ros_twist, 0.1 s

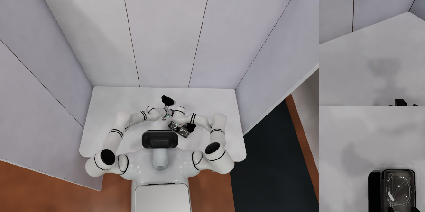R 324 -155 57, 14 -11 -98, -77 61 -18, 34. L 432 -146 75, 34 -53 -77, -68 -71 18, 0. Camera -183 6 1336, 48 -2 -88, -5 -100 -1

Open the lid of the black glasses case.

right_twist: {linear: {x: 0.020, y: 0.005, z: -0.022}, angular: {x: 0.00, y: 0.00, z: 0.00}}
right_gripper: {position: 0.034}
left_twist: {linear: {x: -0.006, y: -0.006, z: 0.001}, angular: {x: 0.04, y: -0.05, z: -0.05}}
left_gripper: {position: 0.000}
